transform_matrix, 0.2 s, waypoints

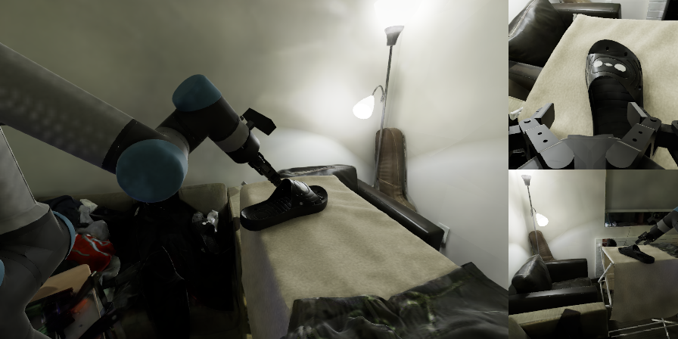R 556 -48 243, 69 4 -72, -19 -96 -23, 85. Camera 161 -436 447, 63 70 -33, 74 -67 -3
matrix: 0.701 -0.186 0.688 0.556 -0.291 -0.956 0.038 -0.048 0.651 -0.227 -0.724 0.243; gripper: 0.085

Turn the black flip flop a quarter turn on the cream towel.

matrix: 0.663 -0.119 0.739 0.565 -0.231 -0.972 0.050 -0.047 0.712 -0.204 -0.672 0.236
